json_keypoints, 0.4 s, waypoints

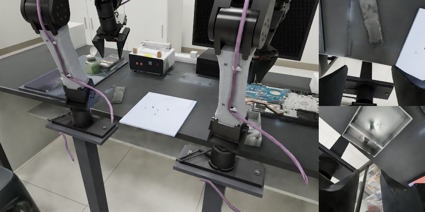R 205 -257 195, 12 19 -98, 71 -71 -5, 31. L 236 258 185, 29 7 -95, 22 -98 -1, 66. Camera -498 -279 491, 78 36 -52, 42 -91 0
{"right": {"points": [190.9, -279.1, 312.4, 186.7, -238.6, 196.6, 222.9, -274.9, 194.0]}, "left": {"points": [200.8, 249.4, 299.0, 245.4, 216.1, 184.3, 226.7, 300.3, 185.0]}}

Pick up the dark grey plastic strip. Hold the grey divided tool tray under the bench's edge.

{"right": {"points": [168.9, -257.4, 251.6, 145.0, -238.9, 132.7, 194.3, -251.7, 131.7]}, "left": {"points": [191.9, 233.7, 232.1, 232.1, 203.7, 114.9, 202.5, 284.5, 115.6]}}
